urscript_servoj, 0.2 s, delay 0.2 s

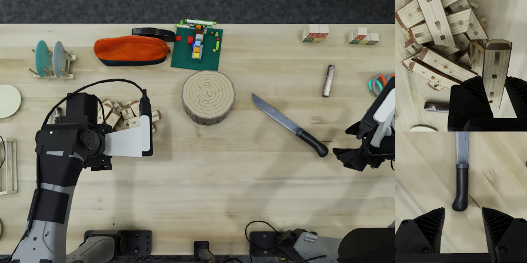R joints -40 99 88 -80 -28 -93, 295 -376 144, 28 38 -88, 80 -60 -1, 55. L joints 1 86 71 -72 -2 88, 267 262 111, 4 4 -100, -100 -5 -4, 35. Camera 177 10 870, 19 0 -98, 1 -100 0
servoj([-0.6928, 1.7299, 1.5312, -1.3981, -0.4928, -1.6202]) # right
rq_move(105) # right
servoj([0.0127, 1.4946, 1.2359, -1.2579, -0.0396, 1.5445]) # left
rq_move(161) # left

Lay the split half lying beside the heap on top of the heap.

rq_move(102) # right
servoj([0.1032, 1.8463, 1.6351, -1.3861, -0.0231, 1.9498]) # left
rq_move(255) # left
